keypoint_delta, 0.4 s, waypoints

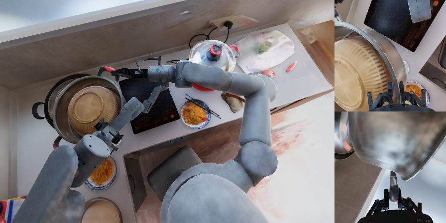R -192 517 322, -97 21 14, -24 -91 -35, 14. L -191 533 115, -12 89 45, 72 39 -57, 12. Camera 931, 0 95 31, 100 0 0

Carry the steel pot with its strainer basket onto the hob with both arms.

R612588545505487527510513538 L579589561505495512526503502
